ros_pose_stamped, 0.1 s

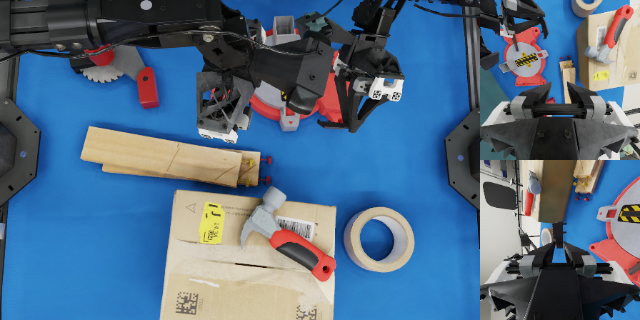R 43 -176 128, -76 13 -63, 64 17 -74, 17. L 30 2 222, -8 -20 -98, -97 25 2, 36. Camera -178 7 784, 23 0 -97, 2 -100 1
right_pose: {position: {x: 0.0433, y: -0.1762, z: 0.1284}, orientation: {x: -0.601, y: -0.675, z: 0.229, w: 0.363}}
right_gripper: {position: 0.0166}
left_pose: {position: {x: 0.0296, y: 0.0019, z: 0.2217}, orientation: {x: 0.611, y: -0.784, z: 0.057, w: 0.092}}
left_gripper: {position: 0.0361}

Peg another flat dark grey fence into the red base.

right_pose: {position: {x: 0.0494, y: -0.1620, z: 0.1491}, orientation: {x: -0.630, y: -0.602, z: 0.250, w: 0.421}}
right_gripper: {position: 0.0000}
left_pose: {position: {x: 0.0304, y: -0.0311, z: 0.2328}, orientation: {x: 0.572, y: -0.808, z: 0.139, w: 0.045}}
left_gripper: {position: 0.0370}
